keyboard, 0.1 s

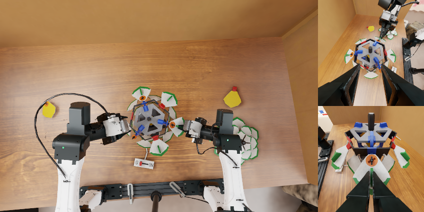R 105 914 25, -84 51 20, 24 0 97, 5. L -113 798 31, 74 64 20, 27 0 -96, 45. Camera 1115, 1 99 12, 100 -1 0

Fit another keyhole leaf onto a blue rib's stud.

R> z21
